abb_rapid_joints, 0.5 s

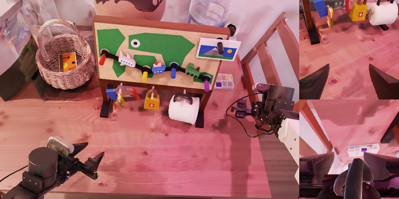R joints -11 94 61 -18 -7 -2, 421 -358 107, 62 1 -79, 8 99 8, 57. L joints -24 52 21 0 14 -6, 259 146 130, 66 -55 -51, -52 -83 22, 64. Camera 0 4 849, 52 -3 -85, -1 -100 3
T_ROB_R: MoveAbsJ [-10.8,94.0,61.0,-18.5,-7.1,-2.1], vmax, fine, tool0;
T_ROB_R: g_MoveTo 57.3;
T_ROB_L: MoveAbsJ [-23.6,52.0,21.0,0.5,13.7,-5.9], vmax, fine, tool0;
T_ROB_L: g_MoveTo 63.9;

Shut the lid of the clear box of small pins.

T_ROB_R: MoveAbsJ [-14.6,80.8,49.4,-17.8,-11.0,-1.5], vmax, fine, tool0;
T_ROB_R: g_MoveTo 75.4;
T_ROB_L: g_MoveTo 64.9;
